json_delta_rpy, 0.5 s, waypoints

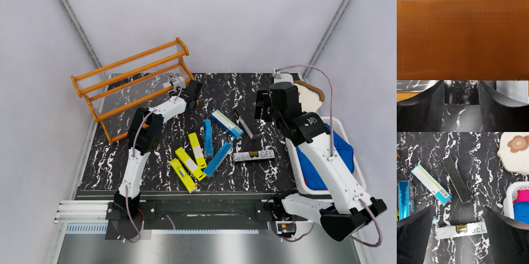R 302 -219 303, 84 0 -54, -1 -100 -1, 68. L 530 136 47, 70 43 -57, 51 -86 -3, 41. Camera -170 9 941, 51 2 -86, 1 -100 -2

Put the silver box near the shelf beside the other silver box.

{"right": {"rotation": {"roll": 0.1, "pitch": -0.1, "yaw": 0.1}, "grip": 0.80}, "left": {"position": {"x": 1.2, "y": -3.0, "z": -1.5}, "rotation": {"roll": -0.4, "pitch": -0.2, "yaw": 0.1}, "grip": 0.36}}
